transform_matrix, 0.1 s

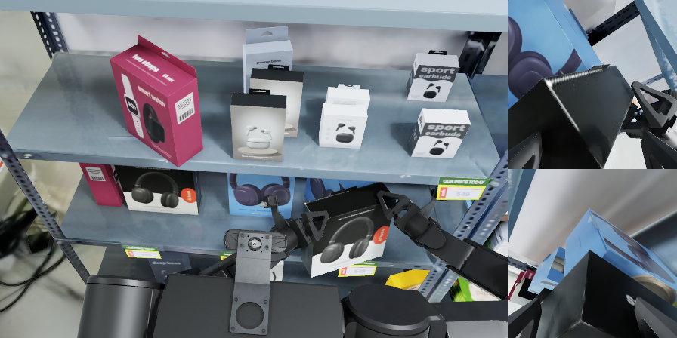R 427 -308 239, 82 55 -18, 20 -57 -80, 71. L 350 -125 249, 71 -68 -17, -28 -50 82, 72. Camera -257 -20 1124, 65 4 -76, 7 -100 0
right matrix: 0.539 0.200 0.818 0.427 -0.615 -0.569 0.545 -0.308 0.575 -0.797 -0.184 0.239; gripper: 0.071
left matrix: 0.640 -0.283 0.714 0.350 0.533 -0.505 -0.679 -0.125 0.553 0.815 -0.172 0.249; gripper: 0.072

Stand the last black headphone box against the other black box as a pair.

right matrix: 0.557 0.238 0.796 0.396 -0.630 -0.503 0.592 -0.237 0.541 -0.831 -0.130 0.259
left matrix: 0.661 -0.327 0.675 0.351 0.503 -0.474 -0.723 -0.086 0.556 0.817 -0.149 0.256
